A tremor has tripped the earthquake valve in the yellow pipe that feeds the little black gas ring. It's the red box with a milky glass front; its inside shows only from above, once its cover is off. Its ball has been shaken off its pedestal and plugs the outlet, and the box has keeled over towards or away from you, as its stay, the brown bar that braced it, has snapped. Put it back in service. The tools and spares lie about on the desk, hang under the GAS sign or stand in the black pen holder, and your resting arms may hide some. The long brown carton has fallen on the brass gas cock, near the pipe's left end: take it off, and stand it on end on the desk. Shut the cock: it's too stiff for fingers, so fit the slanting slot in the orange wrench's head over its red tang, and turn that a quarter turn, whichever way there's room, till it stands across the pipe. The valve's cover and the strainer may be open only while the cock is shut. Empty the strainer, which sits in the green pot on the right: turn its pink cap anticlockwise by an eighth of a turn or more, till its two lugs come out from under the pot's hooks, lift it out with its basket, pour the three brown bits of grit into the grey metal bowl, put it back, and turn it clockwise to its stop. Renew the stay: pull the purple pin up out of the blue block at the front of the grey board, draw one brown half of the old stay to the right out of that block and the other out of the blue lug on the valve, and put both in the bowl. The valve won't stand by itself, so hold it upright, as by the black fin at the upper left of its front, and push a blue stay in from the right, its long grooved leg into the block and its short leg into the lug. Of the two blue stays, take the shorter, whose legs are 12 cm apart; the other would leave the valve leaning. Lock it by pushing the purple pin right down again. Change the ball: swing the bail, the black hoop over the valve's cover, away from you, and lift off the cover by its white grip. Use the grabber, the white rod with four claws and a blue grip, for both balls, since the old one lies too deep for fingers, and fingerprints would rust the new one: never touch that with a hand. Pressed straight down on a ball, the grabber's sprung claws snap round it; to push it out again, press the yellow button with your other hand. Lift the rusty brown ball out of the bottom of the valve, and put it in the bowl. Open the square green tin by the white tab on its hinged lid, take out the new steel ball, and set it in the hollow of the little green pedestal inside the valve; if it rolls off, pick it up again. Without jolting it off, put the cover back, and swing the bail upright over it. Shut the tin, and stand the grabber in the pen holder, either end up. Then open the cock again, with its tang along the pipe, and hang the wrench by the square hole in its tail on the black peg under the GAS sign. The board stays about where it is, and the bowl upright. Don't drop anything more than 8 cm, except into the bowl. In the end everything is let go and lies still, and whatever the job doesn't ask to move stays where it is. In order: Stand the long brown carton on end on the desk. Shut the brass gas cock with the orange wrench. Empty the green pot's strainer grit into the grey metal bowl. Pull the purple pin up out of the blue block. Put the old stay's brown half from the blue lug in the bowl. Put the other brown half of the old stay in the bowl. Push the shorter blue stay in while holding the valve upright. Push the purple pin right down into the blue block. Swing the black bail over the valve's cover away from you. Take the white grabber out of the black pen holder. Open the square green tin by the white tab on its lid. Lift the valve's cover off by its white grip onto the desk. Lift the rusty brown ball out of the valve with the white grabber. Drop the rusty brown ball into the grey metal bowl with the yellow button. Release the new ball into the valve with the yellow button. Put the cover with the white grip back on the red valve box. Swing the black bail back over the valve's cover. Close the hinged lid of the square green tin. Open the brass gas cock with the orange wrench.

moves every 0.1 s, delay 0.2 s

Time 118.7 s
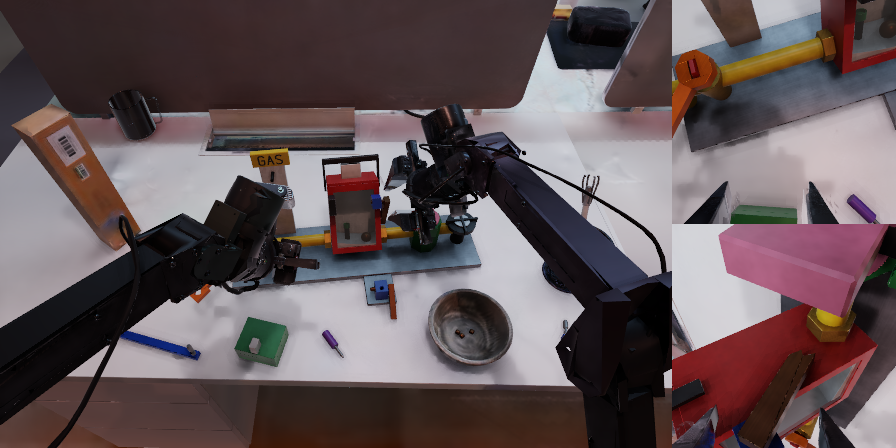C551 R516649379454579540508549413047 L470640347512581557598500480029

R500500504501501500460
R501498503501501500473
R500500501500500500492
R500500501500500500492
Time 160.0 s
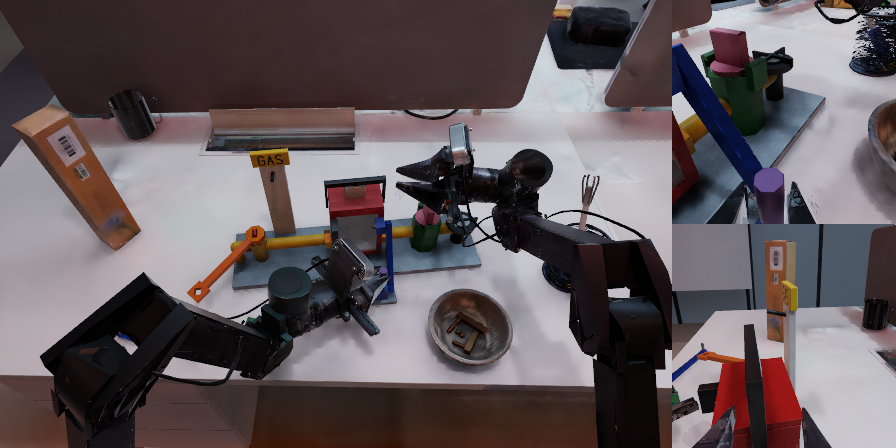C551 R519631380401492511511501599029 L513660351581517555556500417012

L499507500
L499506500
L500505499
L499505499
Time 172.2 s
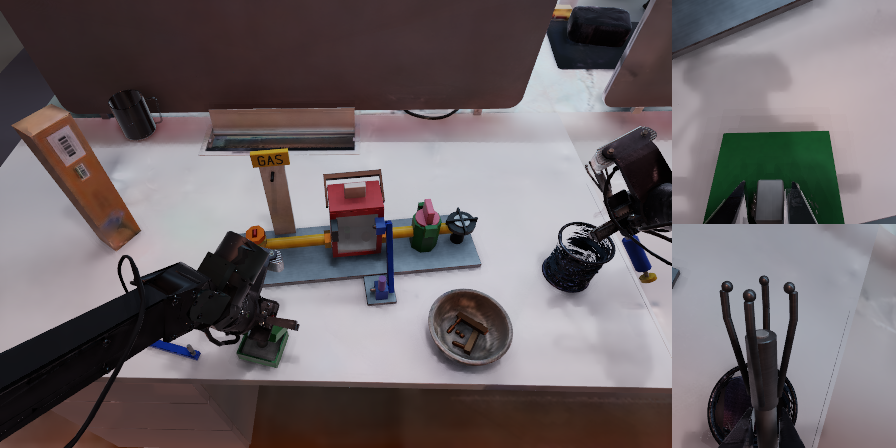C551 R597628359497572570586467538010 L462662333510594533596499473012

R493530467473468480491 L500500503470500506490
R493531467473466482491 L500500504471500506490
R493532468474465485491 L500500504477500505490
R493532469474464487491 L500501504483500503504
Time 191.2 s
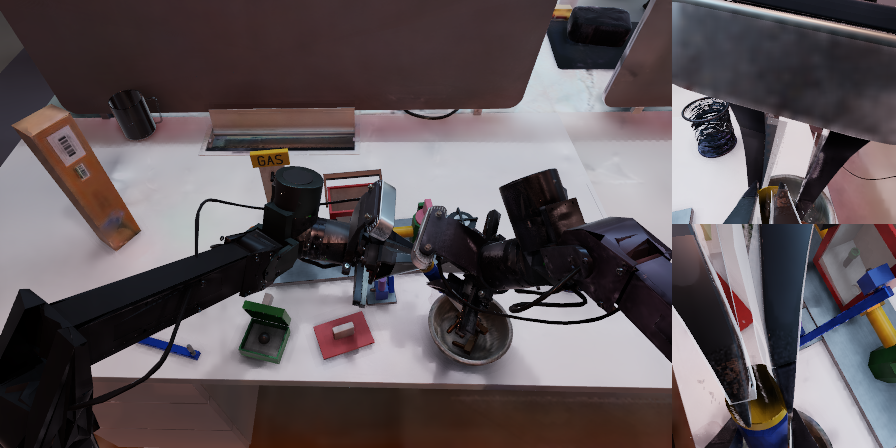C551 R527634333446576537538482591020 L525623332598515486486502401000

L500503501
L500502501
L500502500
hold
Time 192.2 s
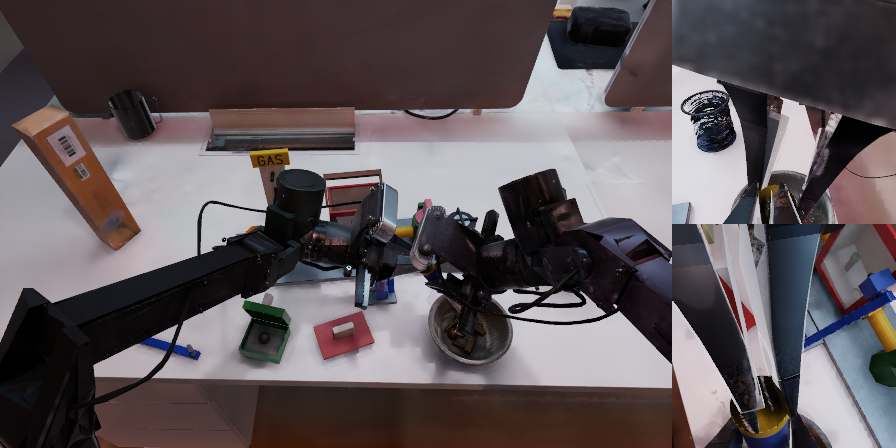C551 R527634333445575537537482591020 L524624333598517488488499401000

L437478520502486501500
R488486492500503504490 L433486522501484502500
R474470485501506509490 L433489524501483503500
R455464480503508515490 L433488523502483503500
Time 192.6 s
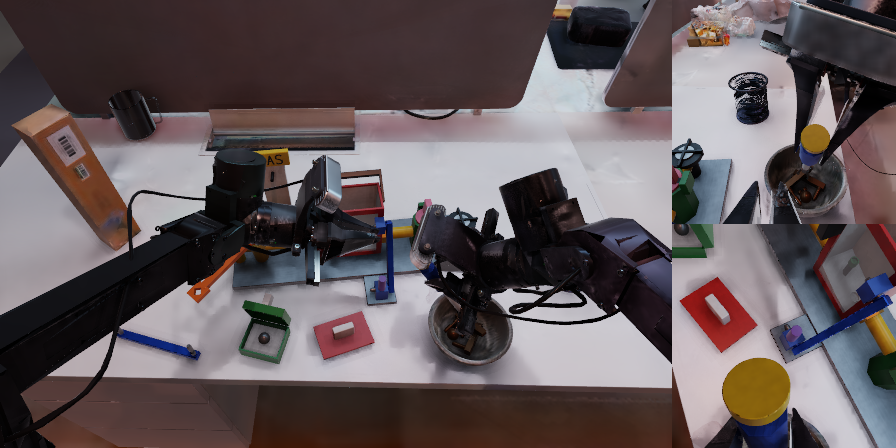C551 R525632332444574538538482591020 L501617342597521507508497400000

R444468481505510519490 L434488523502483503500
R436482487504510519490 L434488523502483503500
R433489495503510519490 L434487524502483503500
R432497503503510517490 L447485519503487502500
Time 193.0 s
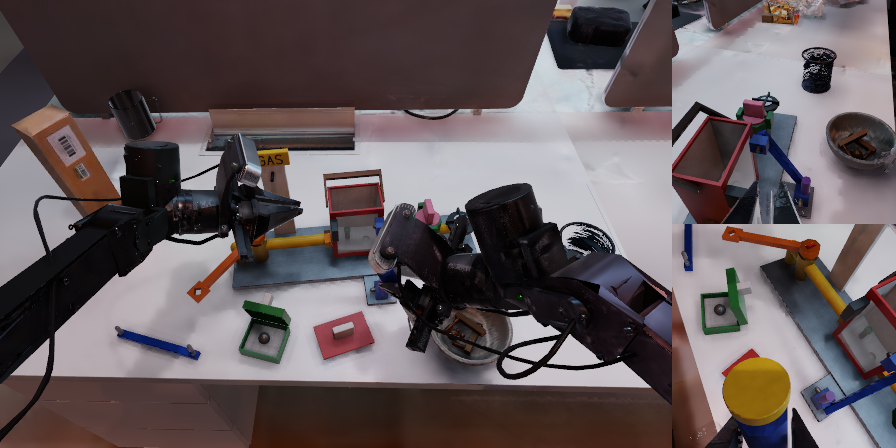C551 R503620324432558546546485587020 L475616354591527532534496406000

R431503507503509516490 L461486514503491501500
R432510512503508515490 L483489506503497500500
R433512515503507514490 L496492501503500500500
R447510515502506510490 L501493499503502500500
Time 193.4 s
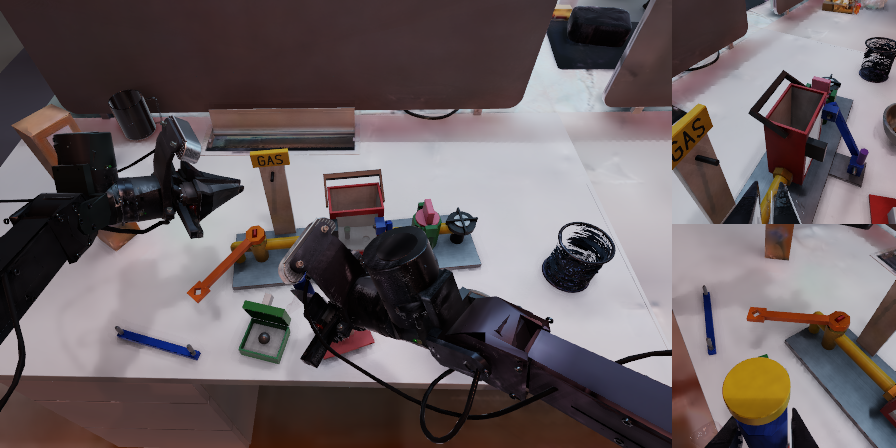C551 R475623324426543552554491584020 L458613361584530546549498413000

R461507512502505508490 L502492499503502499500
R481501509502504505490 L502491499503502499500
R494498506501503503490 L502491499504502499500
R500495505501503502490 L502493499503502499500
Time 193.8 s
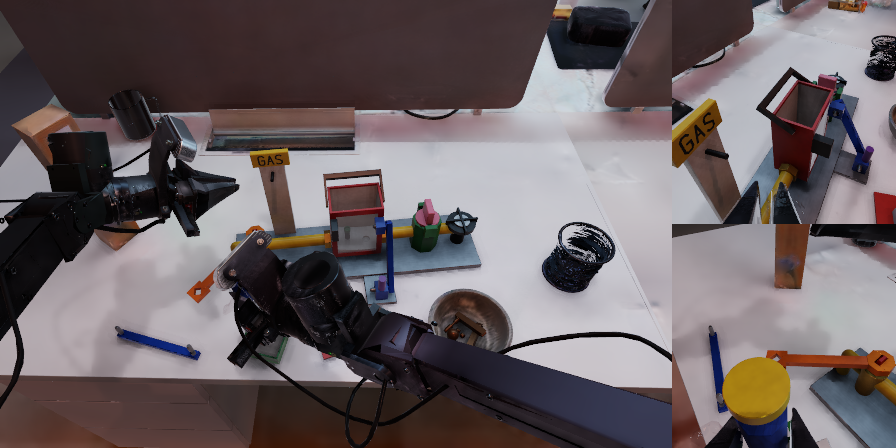C551 R459629328424536554557495582020 L458613361583530547549498413000

R501496505501503501490 L501495498502502499500
R501497505501503501490 L501496498
R501498504501503501490 L501497499
R501499503
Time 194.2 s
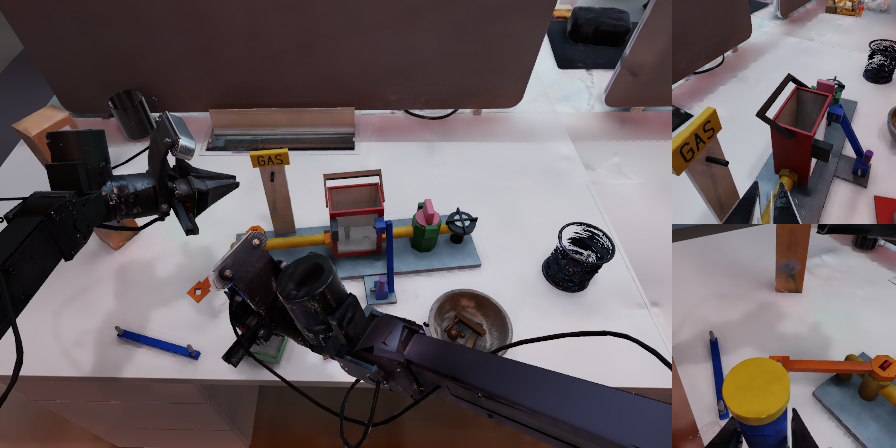C551 R459628328424535555557495582020 L458612361584528546548499412000

hold
hold
hold
hold
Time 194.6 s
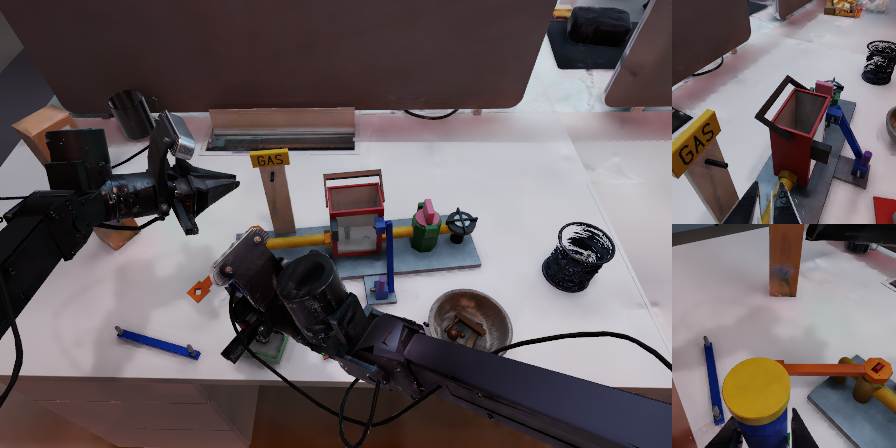C551 R459627329425534557559495581020 L459612361584528546548500412000

R500506500
R500511500501500500490
R501515499
R501516500
R501515501
R500515501
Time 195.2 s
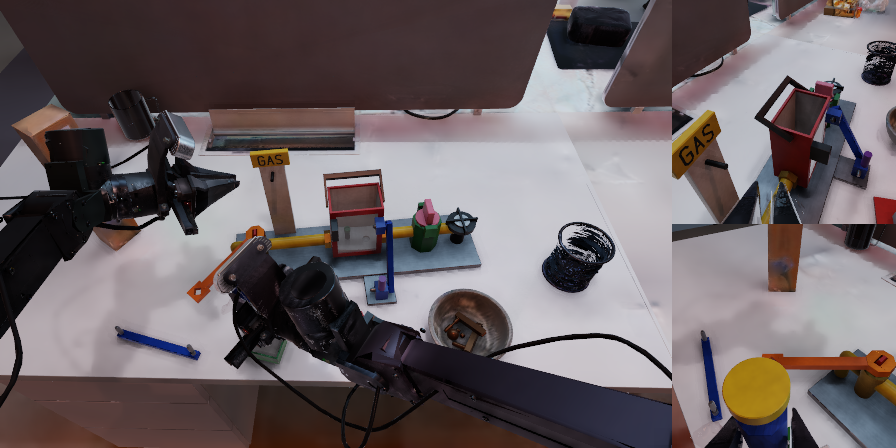C551 R459632329425534557559495580020 L459612361585528546548500412000

R501512501
R501512500
R501507500
R501504500
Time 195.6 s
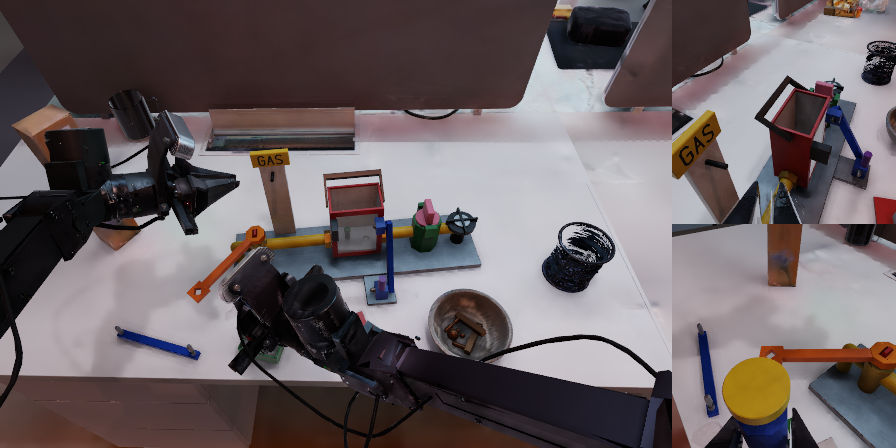C551 R459636329425533558559495580020 L459612361585528546548500412000

R501504500
R501504500
R501495499499499497490
R502486499498500496490
R502465498498501497490
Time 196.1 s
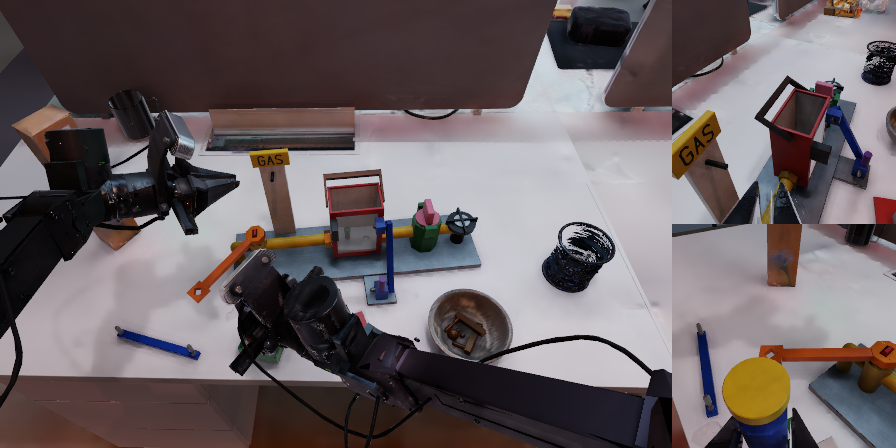C551 R459636329425533557559495580020 L459612361585528546548500412000

R501446496498502499490
R507434505499503501490
R514436514498503501490
R525448529498504500490
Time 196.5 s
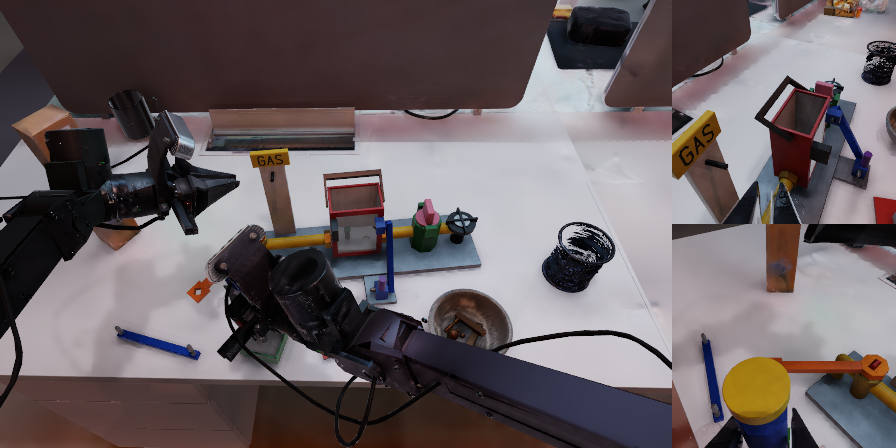C551 R459619329427536558560495580020 L459612361585528546548500412000

R532458538498504499490
R536470544499503499490
R536479548499501499490
R536488549498500499490
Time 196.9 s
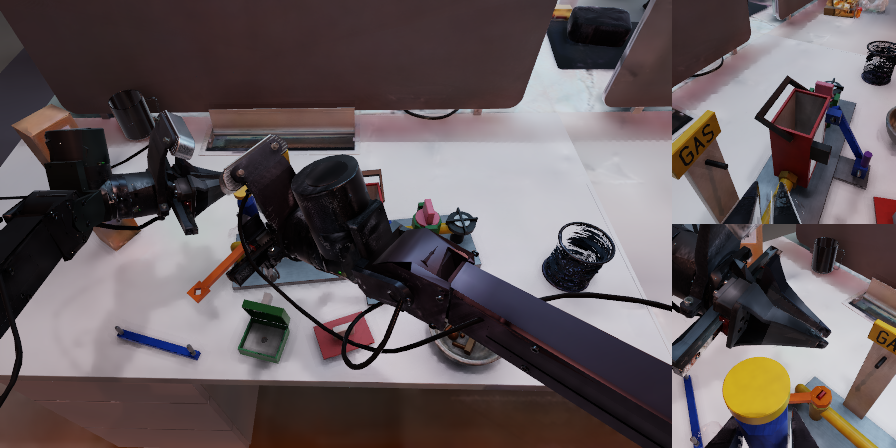C551 R471600344431535563567497575020 L459612361585528546548500412000

R537491550499501499490
R537494550499501500490
R536496550
R530498541500500500490
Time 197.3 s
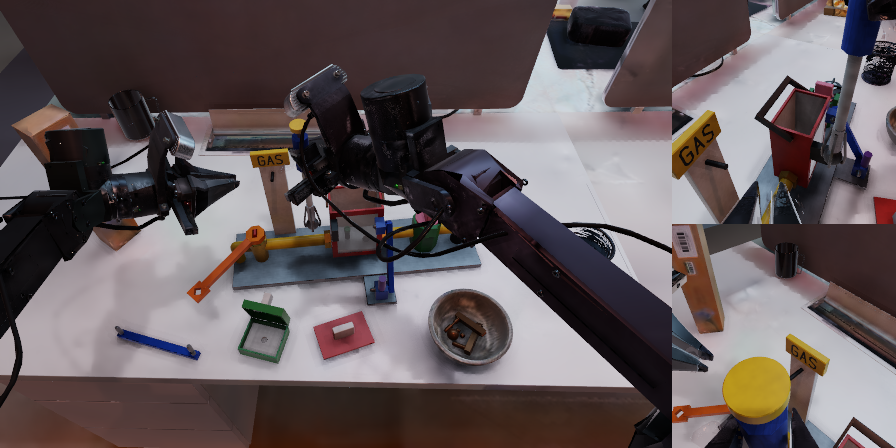C551 R487596366433536565570499572020 L459612361585528546548500412000

R522498530500500500490
R508497512
R501497501
R498497496
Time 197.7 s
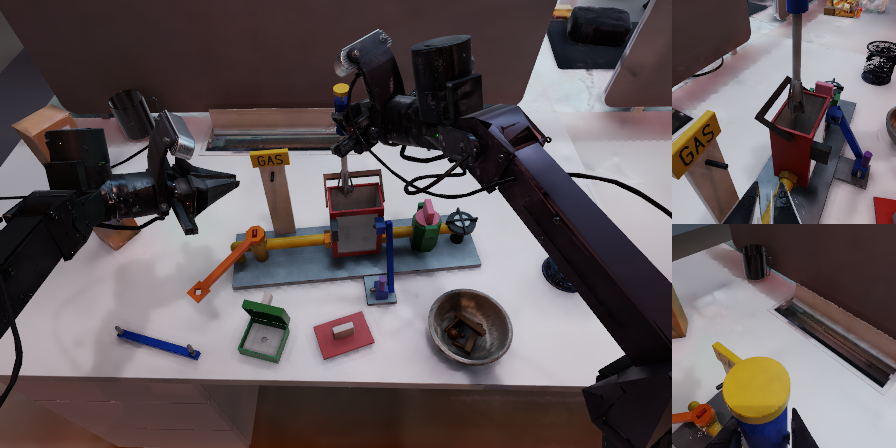C551 R497596379435536567572499570020 L459612361585528546548500412000

R498496496
R499497497
R499497497
R500497498
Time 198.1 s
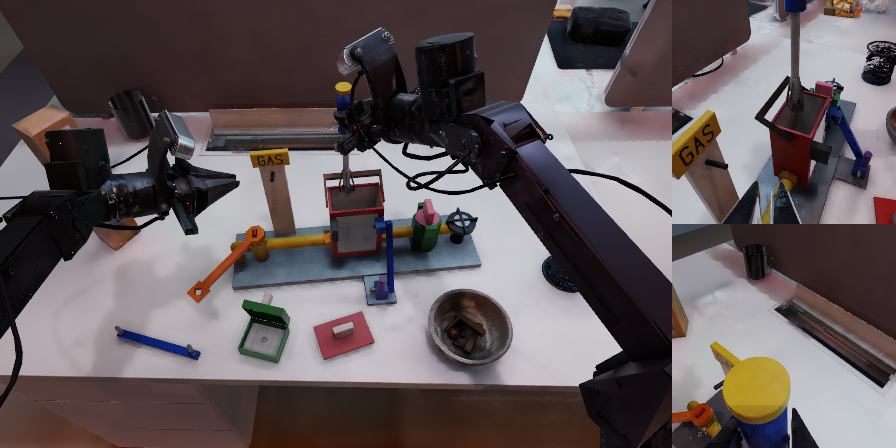C551 R497596379434536566571499571020 L459612361585528546548500412000

R500497499
R500497499
hold
hold
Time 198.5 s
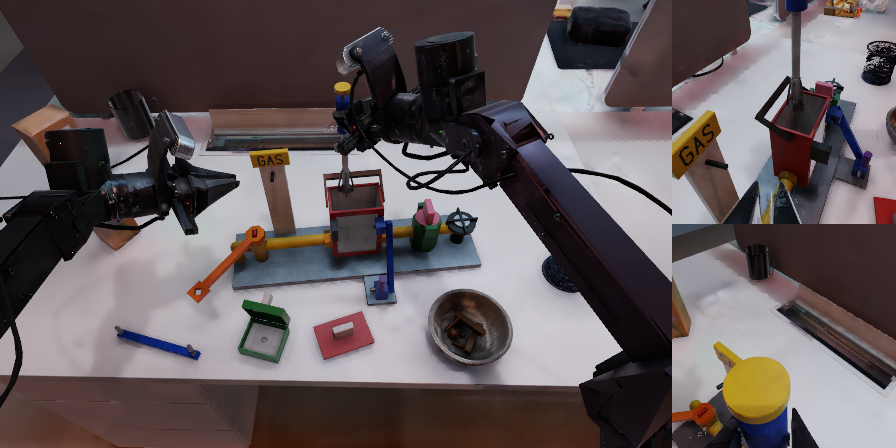C551 R497596379434536566570499571020 L459612361585528546548500412000

hold
R500512501501500500490 L519494509501504498500
R499524502502500501490 L538487518501508496500
R498536502 L554485524501512494500
R499540502501500501490 L557485526500512494500
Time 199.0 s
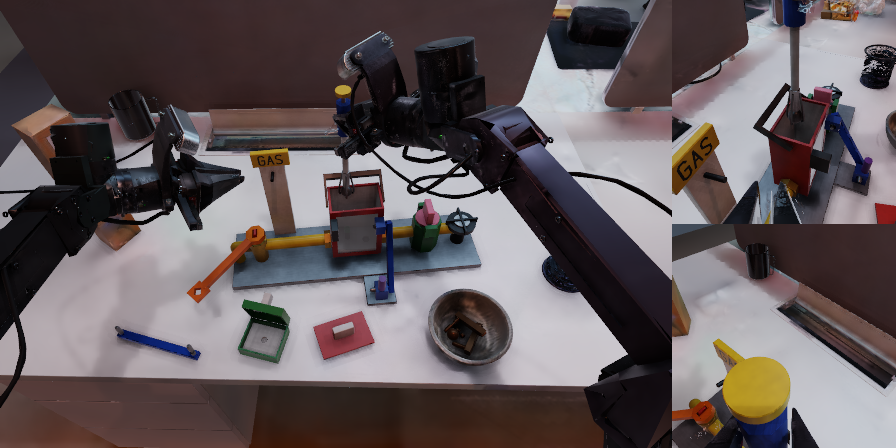C551 R497599379434536566570499571020 L463609363586526543544501410000

R499533502 L559485527500512494500
R500525501501500501490 L558484528501512494500
R501514501 L547494521500508496500
R501507501501501500490 L535505514499504498500
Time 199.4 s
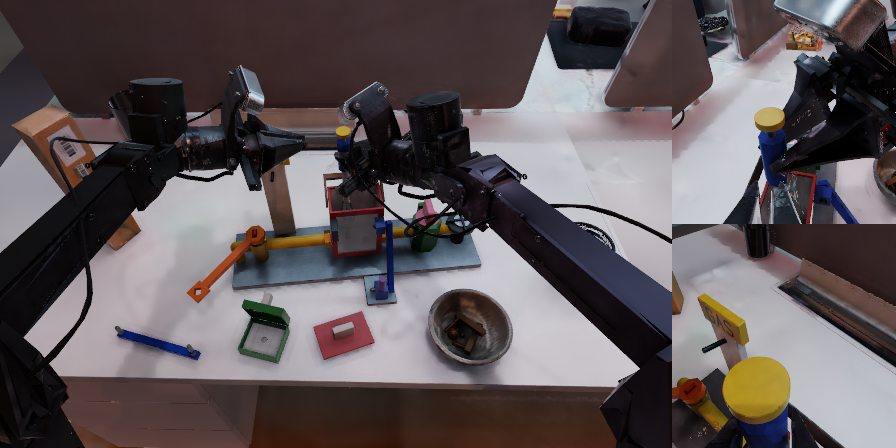C551 R497617378434538565570500572020 L489601374595517526526502403000

L518506509
L505504507
L499502505
L498502504
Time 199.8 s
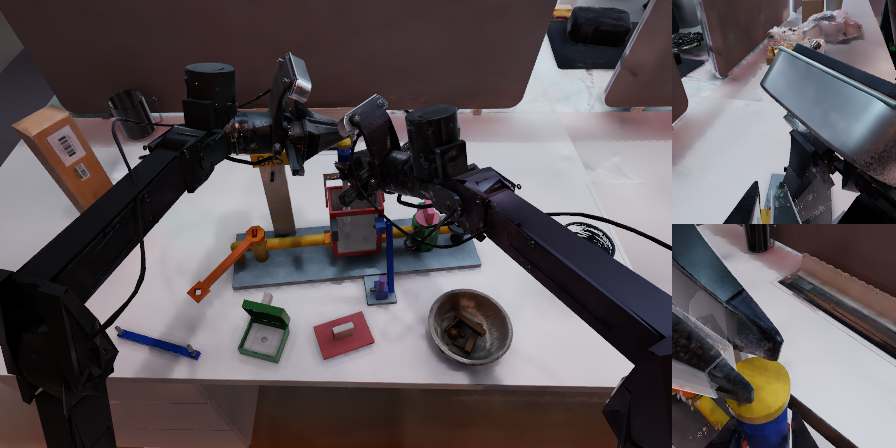C551 R497619378434537565570500572020 L499602376597515520521501402000

L498503504
L499502503
L500502502
hold
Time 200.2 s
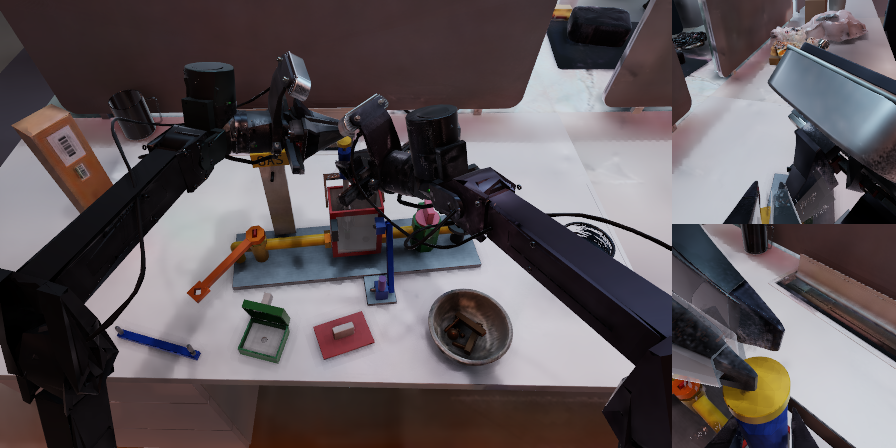C551 R497619379434537566570499571020 L499602377596515522522501402000

hold
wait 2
R500502500 L500504500
R500503499 L500507501
R500502500 L500511501
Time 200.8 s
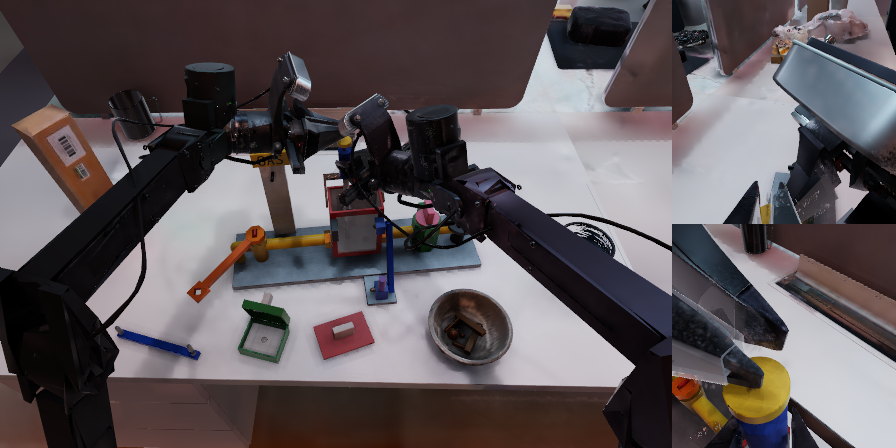C551 R497619378434537566570499571020 L499603377596515522522501403000

L500512500
L500511500
L499508500
R500499500 L499504500
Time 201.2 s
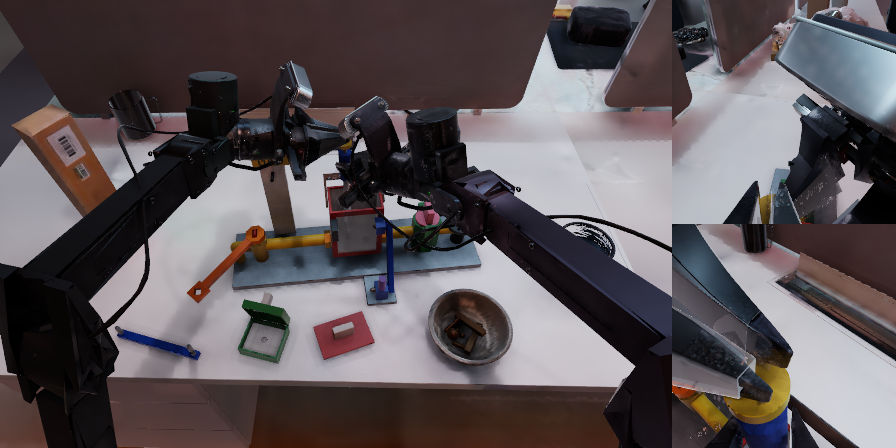C551 R497620378434537566571499571020 L499607377596516522522500403000

R500497500 L499503499
R500495500 L499503499
R499493500 L499504499
R499492500 L499504499
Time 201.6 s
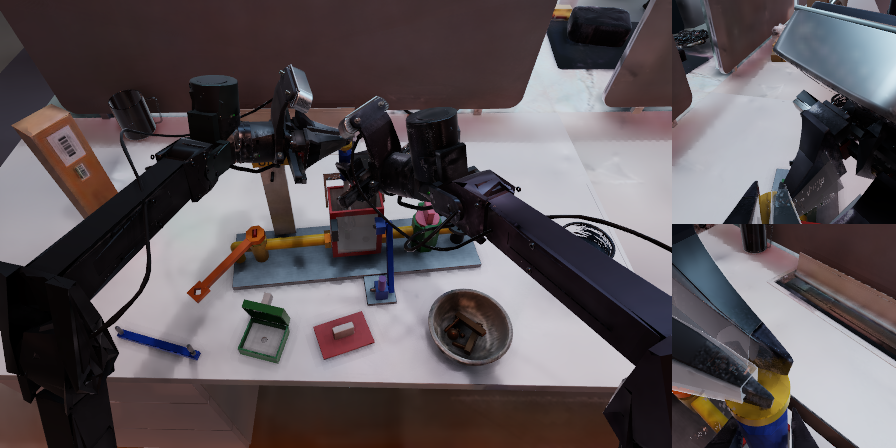C551 R497619378435538566571499571020 L499607377596515522522502402000

R499491501 L499504499
R498491502 L499503500
R498492502 L499503500
R499495501 L499503500
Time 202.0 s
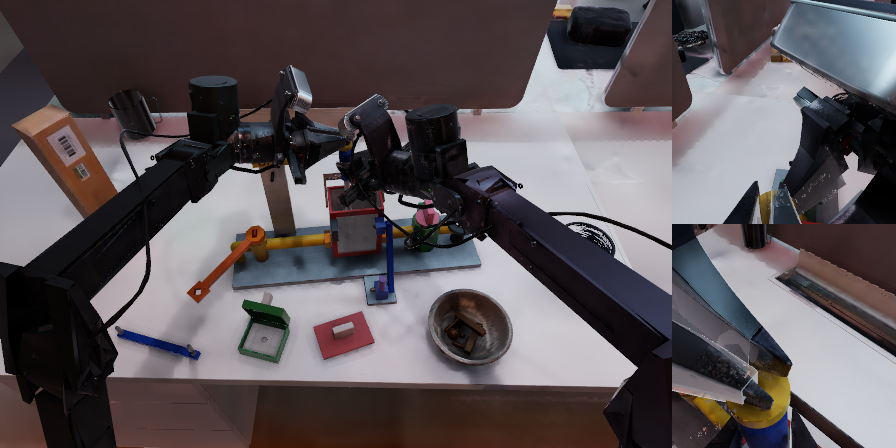C551 R497619378435539565571500571020 L499607377596515522522502402000

R499498501 L500503500
R499498501 L500503500
R499498501 L500502500
L500502500
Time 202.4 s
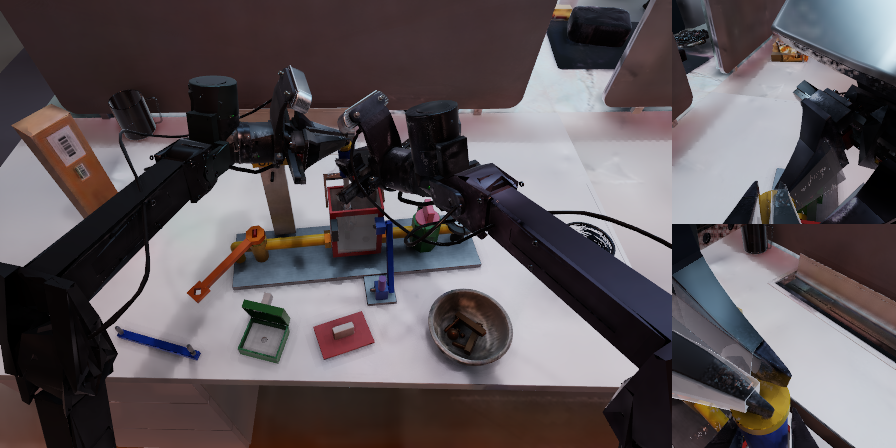C551 R497617378434537566570499571020 L499607377596515522522501403000

L501502500
L501502500
L500502500
R499500502 L499502501
R499500502 L499502501
R499500502 L499502501
R499499502 L499501501
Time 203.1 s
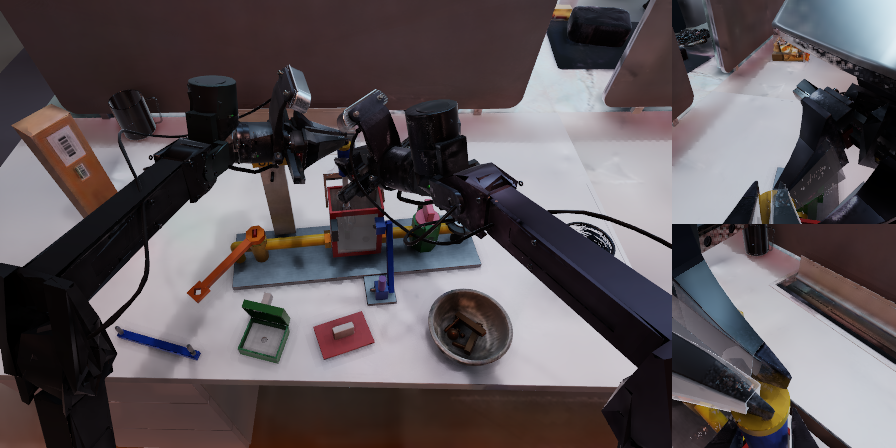C551 R496617378434537565570499571020 L498607377596515523523501403000

hold
hold
hold
hold
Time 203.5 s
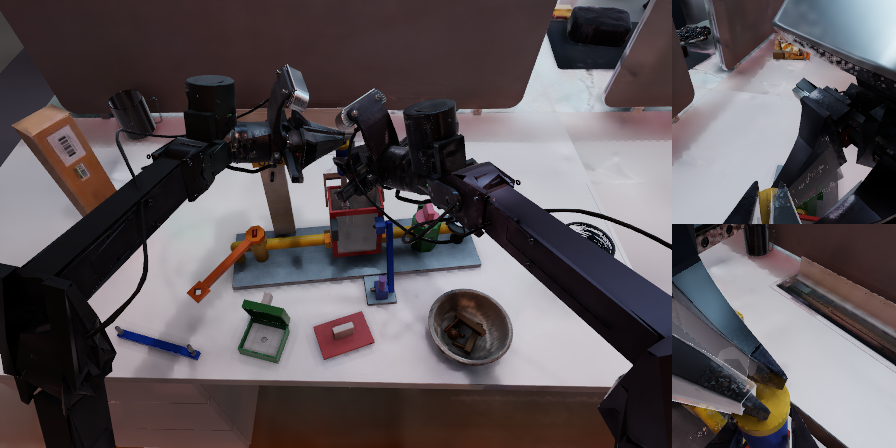C551 R496617379434537565570499571020 L498607377596516523523500403000

hold
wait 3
L500494499
L500487497499500501500
L487476493498499501500
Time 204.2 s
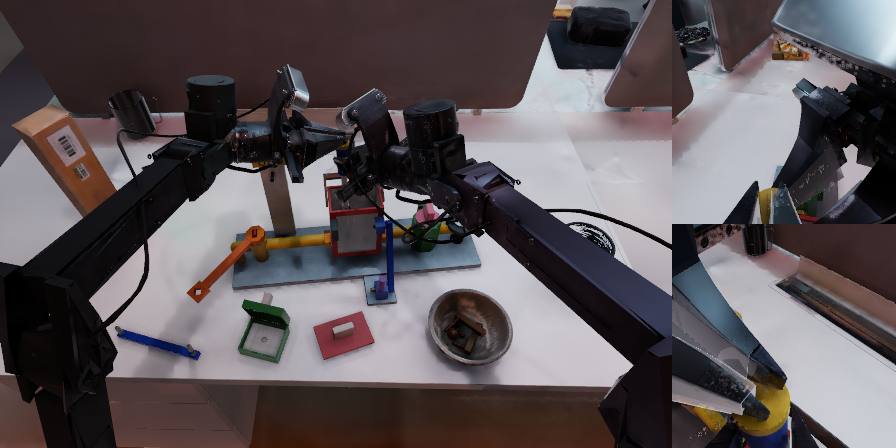C551 R496617379434537566571499571020 L498607378596516522523500403000

L473466490499499501500
R501502498 L474484482486491503500
R502501497497499499490 L482505474473483506500
R503483496497499499490 L497525471466478508514
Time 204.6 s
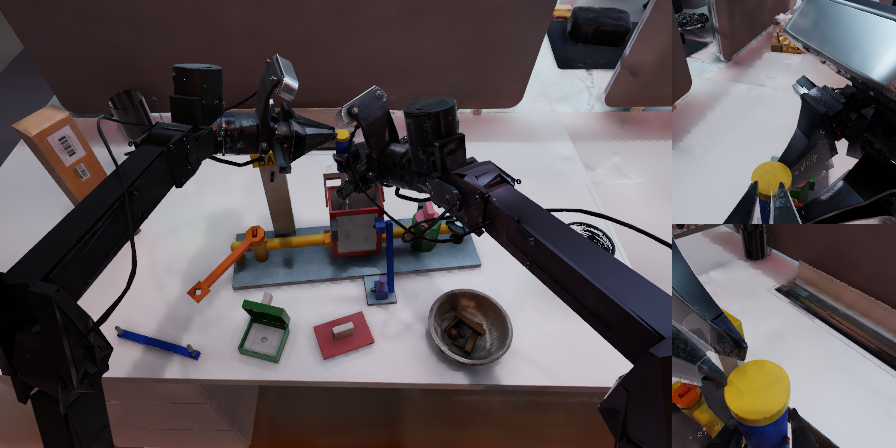C551 R496616379434536566571499571020 L490603375594522525528490404000

R503467494496500498490 L502532473465476509506
R513457495497502497490 L503534474467473511534
R524460495496504496490 L502533474470471513531
R548484496495509494490 L502534473474468515540
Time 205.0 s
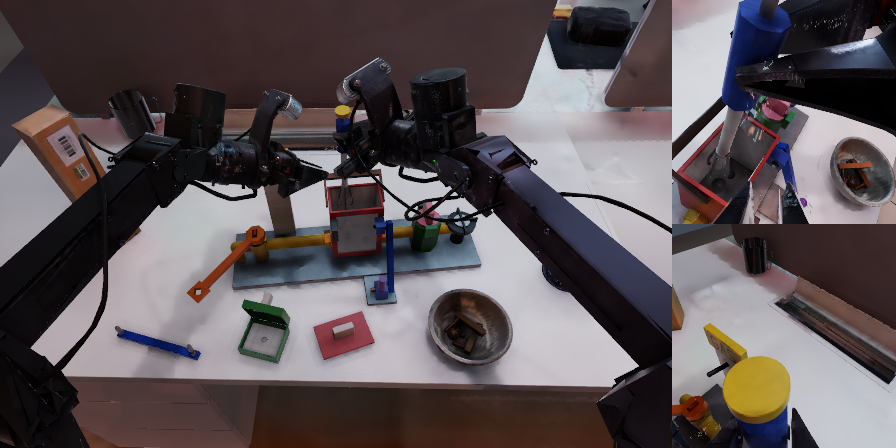C551 R497599378434534567571498570020 L490618364579552533557458430017

R566505497495513492490 L502536473478465517524
R575516497495516491490 L502539473485462519511
R574514495496515492490 L502540473491460520500
R571516493496514493490 L503541473501460520500
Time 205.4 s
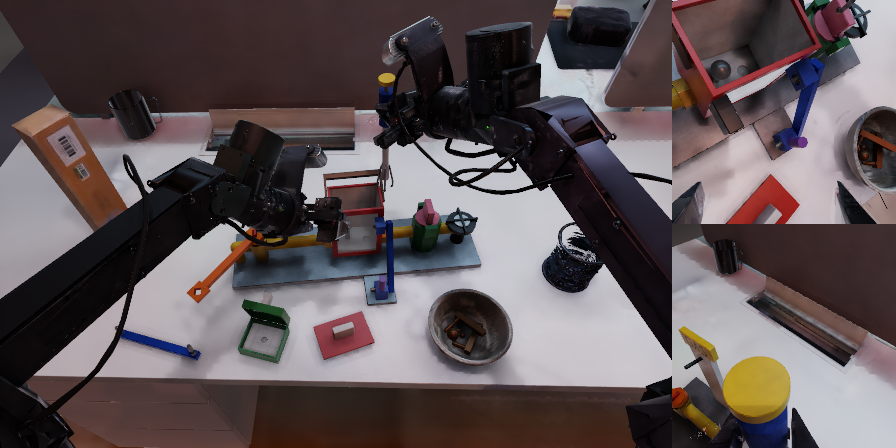C551 R520593377448539576581495558020 L492636351545581538589464473057

R572519493496514493490 L505542473509460520500
R571522494496514493490 L508545472519464518500
R570523494497513493490 L509544471527469516500
R569524494497513493490 L509534477526479510500
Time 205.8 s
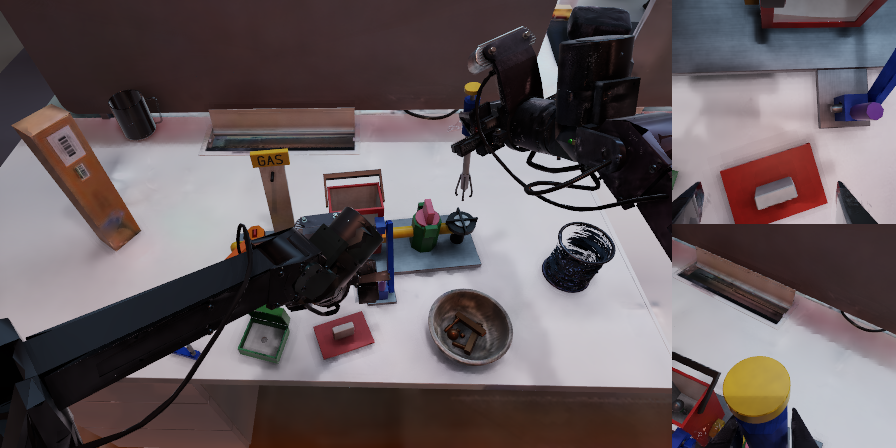C551 R544596374464544582589490544020 L493654338503586551599491509057

R569525494497513493490 L509525483522487506500
R567528494497513493490 L505507495514493500500
R567531494497513494490 L502496502509496498500
R553528495497511496490 L502490507506497497500
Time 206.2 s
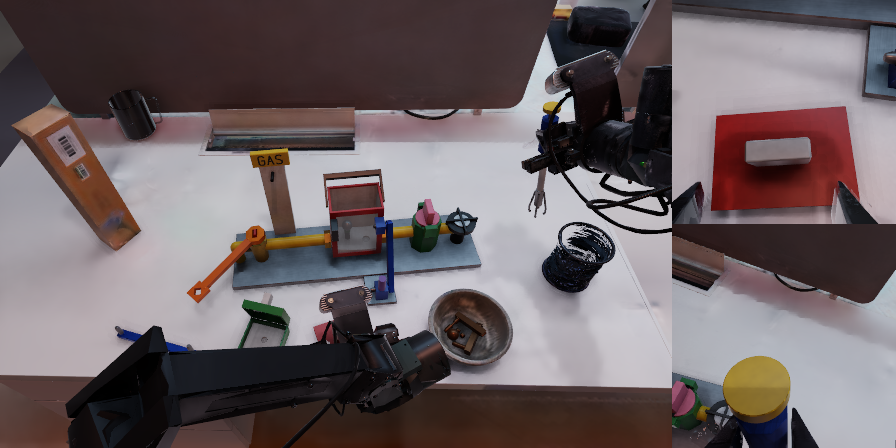C551 R572603371484547587595483527020 L496670327477570568596504528057

R540524495497508497490 L502490506505498497500
R519515496498503498490 L502491505504499497500
R506509497 L502491505504499498500
R499506498 L501493504503499498500
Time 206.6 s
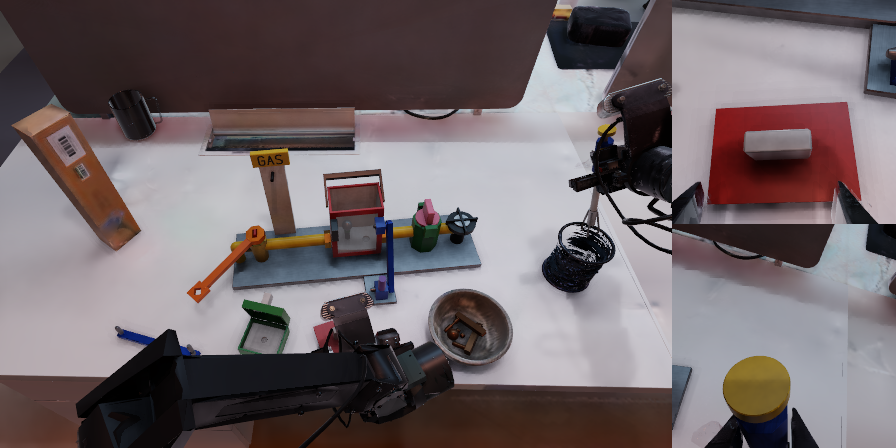C551 R592611369499550587597478513020 L496671327477567570595502530057

R499506497 L501495503
R498507497 L501496502
R498507497 L501498501
R499507498
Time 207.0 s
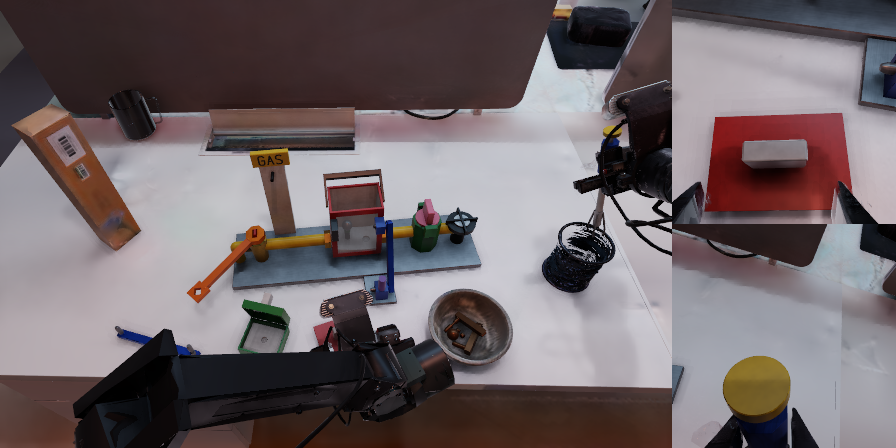C551 R592611369499549587596477514020 L496669328477566571595500531057

R499505498
R499503499
R500502499
hold
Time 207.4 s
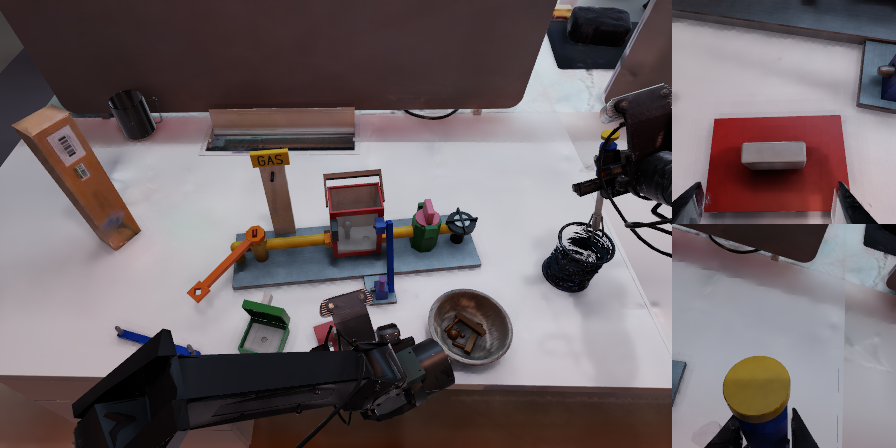C551 R592612368499551586596478514020 L496669328477566572595500531057

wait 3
R499521503498501494490 L498507508
R497541507495501489490 L496514517
R495557509493501485490 L493517518
R495561509493501485490 L493518512
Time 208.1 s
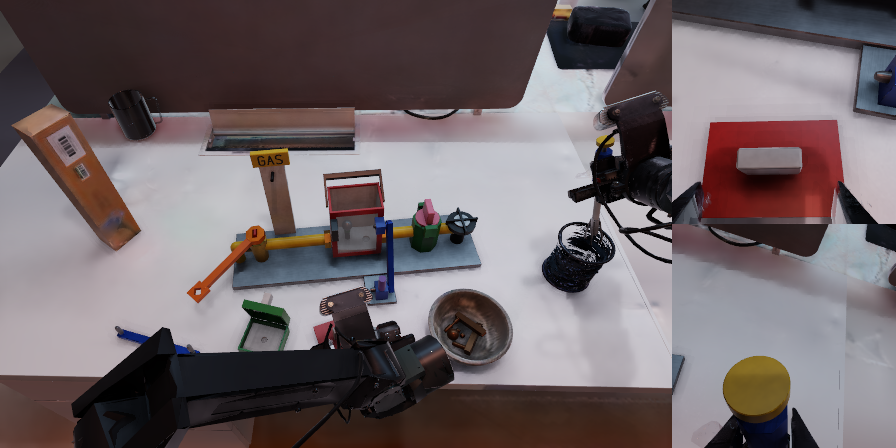C551 R591618369500553585596475515020 L496669330478566572595498531057

R497549507495501488490 L497512505499502502467
R498534506497501491490 L500508500498502501467
R500518505499501494490 L500506498498501501480
R500513503499501496490 L500506498498501501489
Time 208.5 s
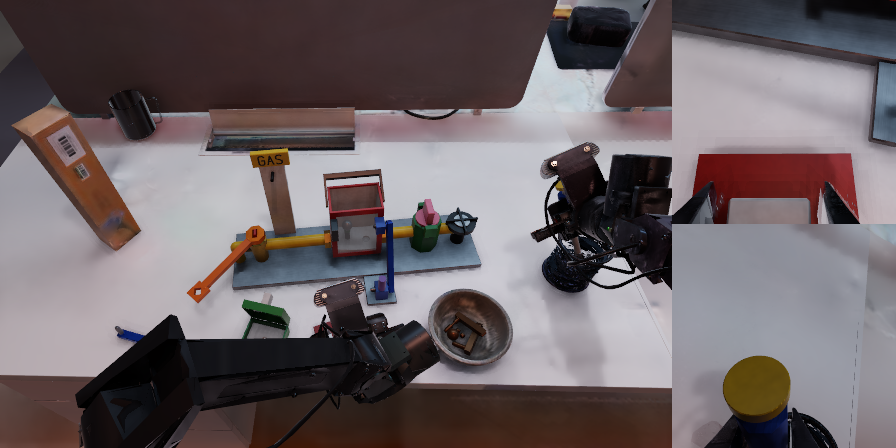C551 R588641370509562578590462520020 L494673335477565573595498532036

R501507502500501498526 L498487499498501502489
R501503502500501499526 L497468500497502503489
R500493490500501499517 L498449509498503503490
R499486477 L500441518499504502490
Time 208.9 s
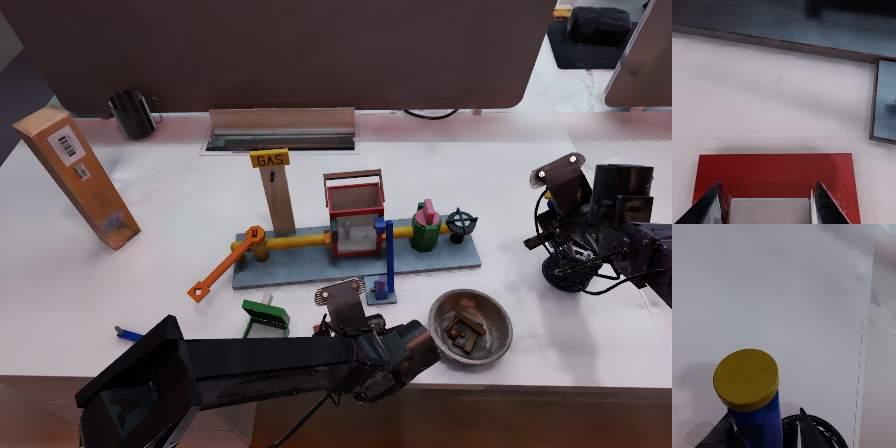C551 R587644371510562578589460521043 L494668335477566572595501530036

R498483476 L499444523498505502490
R498485481 L500446525498506502490
R499496489 L501449529498507502490
R501502495 L503451532499508502490
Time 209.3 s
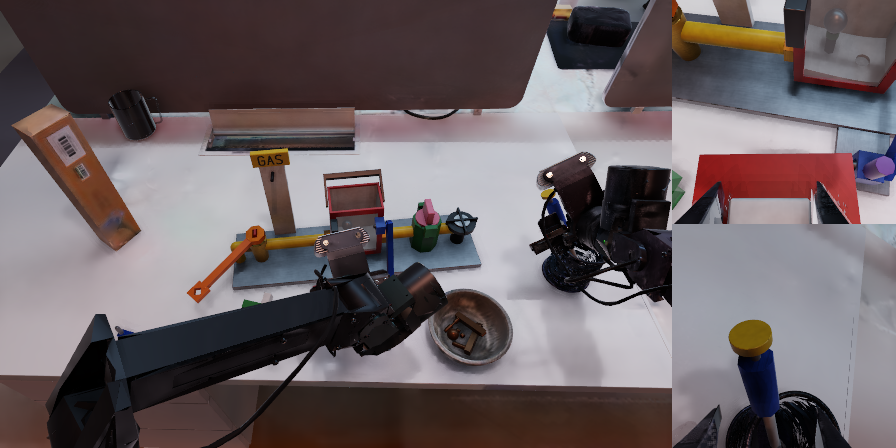C551 R586637364511561578589459520044 L496646344480566573596500526036

R501504498 L505460539499509502490
R501503499 L507466545498511502490
R501503499 L508483553499511501490
R501502499 L508499557500511501490
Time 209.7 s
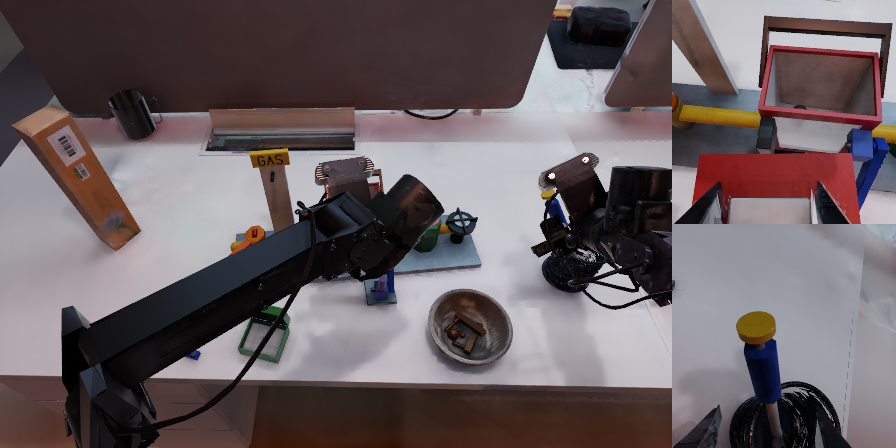C551 R586637363511562578589459520044 L498629358486565575598499519036

R501502499 L508514545500509501490
L507518531500507500490
L507509515501504499490
L507501506501503498490
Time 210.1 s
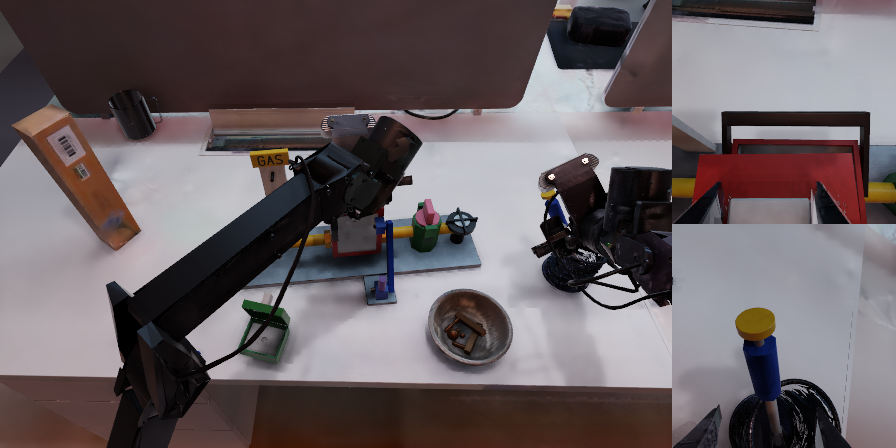C551 R586637362511562578589459520044 L499631378492566575600501510036

L506498502
L505499502
L504498502
L504499501
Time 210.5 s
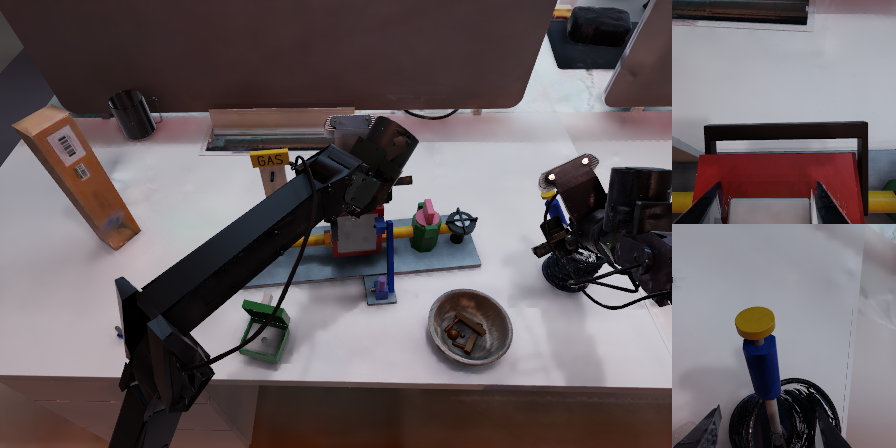C551 R586637362511562578589459520044 L500631379493565575600501508036

L503499501
L502500501
hold
hold
